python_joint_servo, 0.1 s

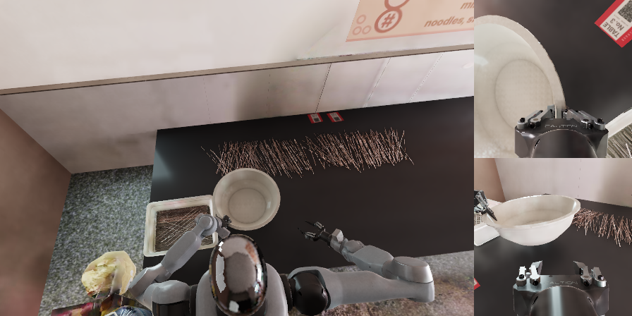R joints -103 3 15 92 66 33 -21, 360 -372 195, 67 55 -49, 62 -79 -4, 60. L joints 38 -58 18 -106 52 4 64, 433 19 153, 32 -36 -87, -63 61 -49, 10. Camera -87 -3 1543, 57 -3 -82, -10 -99 -3
right.servo_j([-1.801, 0.053, 0.263, 1.613, 1.147, 0.575, -0.371])
right.gripper.move(0.060)
left.servo_j([0.657, -1.016, 0.312, -1.842, 0.909, 0.065, 1.124])
left.gripper.move(0.010)

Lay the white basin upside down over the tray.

right.gripper.move(0.061)
left.servo_j([0.693, -0.906, 0.221, -1.962, 0.790, 0.035, 1.125])
left.gripper.move(0.000)
